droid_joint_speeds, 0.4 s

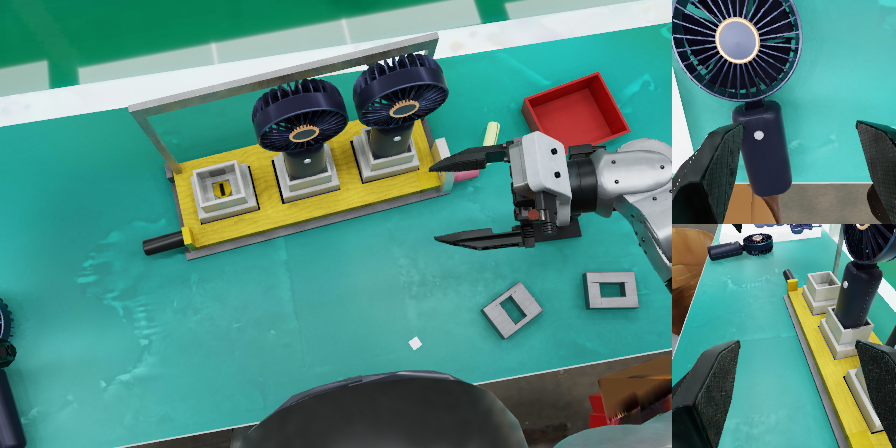R joints -19 -61 16 2 48 0 70, 244 -112 158, 13 95 -27, 99 -14 -2, 63. L joints -15 99 -20 14 -82 67 -25, 188 362 86, 15 -9 -99, 8 -99 10, 63. Camera 98 16 731, 24 -4 -97, -17 -99 0

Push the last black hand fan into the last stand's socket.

[0.00, 0.00, 0.00, 0.00, 0.00, 0.00, 0.00, 0.22, -0.30, -0.30, -0.17, 0.25, 0.43, 0.24, -0.13, 0.23]
